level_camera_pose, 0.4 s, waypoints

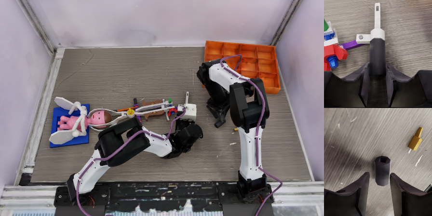R 235 929 479, 46 86 -22, 54 -46 -70, 33. L 86 939 485, 12 27 96, 99 1 -13, 24. Camera 962, -1 87 49, 100 2 0
R559732370546586478554454430033 L521735371512527596599501487024

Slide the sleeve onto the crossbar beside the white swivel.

R561735369549584478554451432034 L521735371512527596599501487020
